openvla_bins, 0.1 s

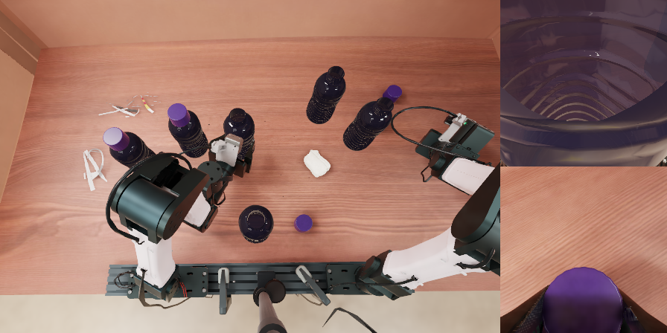R 530 -71 793, 39 -34 85, 84 51 -18, 45. L -29 -72 774, 40 -78 47, 91 38 -15, 76. Camera 787, -2 -31 -95

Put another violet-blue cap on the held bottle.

120 130 120 127 126 122 112 128 128 128 128 128 128 196
